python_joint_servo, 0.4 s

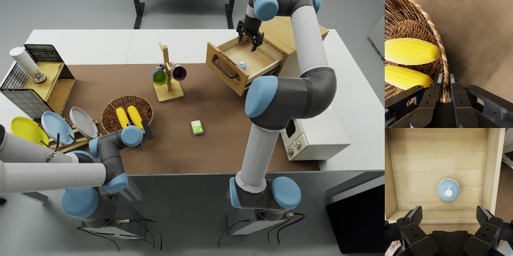R joints -185 -66 58 -81 -90 51, 668 -315 368, -1 0 -100, -83 -56 1, 83. L joints -248 -106 152 -135 -57 -2, 342 252 91, 50 21 -84, -77 -34 -54, 9. Camera -193 -9 1022, 52 -3 -85, -4 -100 1
right.servo_j([-3.234, -1.156, 1.009, -1.418, -1.569, 0.888])
right.gripper.move(0.083)
left.servo_j([-4.326, -1.854, 2.648, -2.348, -1.001, -0.035])
left.gripper.move(0.009)

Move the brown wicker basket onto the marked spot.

left.servo_j([-4.489, -1.668, 2.500, -2.282, -1.013, -0.227])
left.gripper.move(0.000)
